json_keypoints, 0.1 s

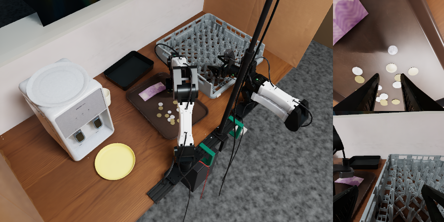R 242 -233 188, 99 11 -8, 11 -99 -2, 93. L 310 -12 63, 5 -4 -100, -68 -73 -1, 32. Camera -302 672 1134, 42 -42 -80, -70 -71 1
{"right": {"points": [123.1, -246.4, 197.9, 235.7, -176.8, 189.1, 248.2, -289.5, 187.3]}, "left": {"points": [303.5, -6.9, 182.5, 292.1, -31.0, 62.6, 327.8, 7.1, 62.9]}}

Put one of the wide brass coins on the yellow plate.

{"right": {"points": [123.0, -246.4, 198.0, 235.7, -176.7, 189.2, 248.2, -289.4, 187.5]}, "left": {"points": [300.2, -3.6, 164.9, 286.6, -25.3, 44.9, 322.3, 12.3, 45.2]}}
